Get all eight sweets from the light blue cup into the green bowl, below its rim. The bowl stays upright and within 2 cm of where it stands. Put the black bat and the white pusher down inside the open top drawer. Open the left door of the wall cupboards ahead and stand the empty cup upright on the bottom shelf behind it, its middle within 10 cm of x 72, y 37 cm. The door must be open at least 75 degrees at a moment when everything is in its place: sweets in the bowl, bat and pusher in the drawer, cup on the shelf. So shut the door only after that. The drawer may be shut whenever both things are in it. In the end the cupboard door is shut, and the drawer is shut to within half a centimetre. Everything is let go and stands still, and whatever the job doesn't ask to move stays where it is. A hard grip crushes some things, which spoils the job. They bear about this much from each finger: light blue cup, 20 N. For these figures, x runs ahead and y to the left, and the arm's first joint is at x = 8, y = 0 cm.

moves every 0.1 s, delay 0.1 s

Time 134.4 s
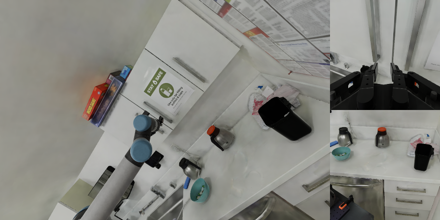C505 R450527480487537592599501513032

R501495490500500499540
R500499499501500500535
R500499499500500500523
R500499499500501500511
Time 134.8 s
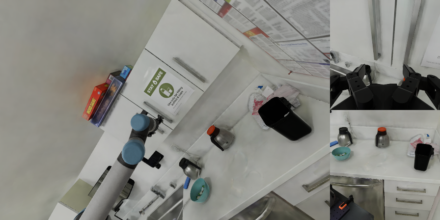C505 R451525476487537592599500514080

hold
hold
hold
hold
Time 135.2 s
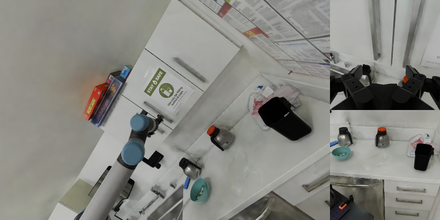C505 R450525476488537592599500513085

hold
hold
hold
hold
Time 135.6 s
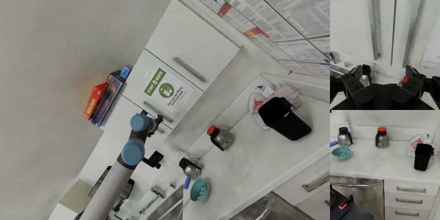C505 R451525476488537592599500513085

hold
hold
hold
hold
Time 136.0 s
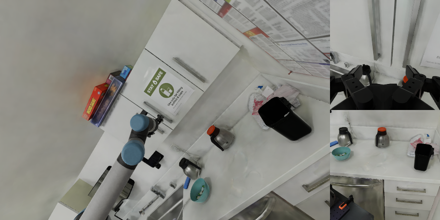C505 R451525476488537592599500513085

hold
hold
hold
hold
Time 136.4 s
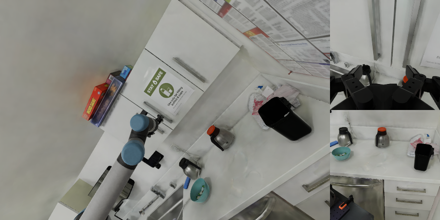C505 R451525476488537592599500513085

done
